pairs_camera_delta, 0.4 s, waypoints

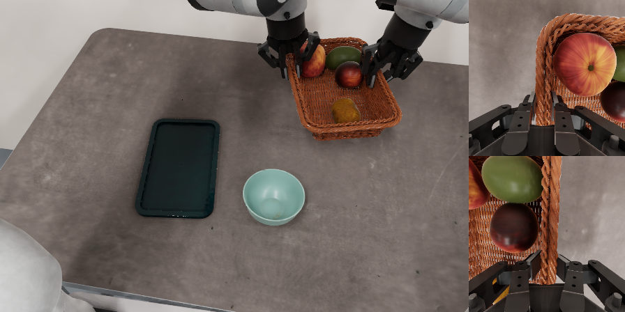R 303 -162 850, -21 62 76, 98 7 21, 12. L 126 -190 876, 20 60 77, 98 -18 -12, 18. Camera 713, 0 -62 -78

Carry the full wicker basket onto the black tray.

R: position x=+0 y=+0 z=+0 rotation rx=+0.0 ry=+0.0 rz=+0.1 grip=-12 | L: position x=-2 y=-2 z=-4 rotation rx=+0.3 ry=+0.0 rz=-0.5 grip=-18
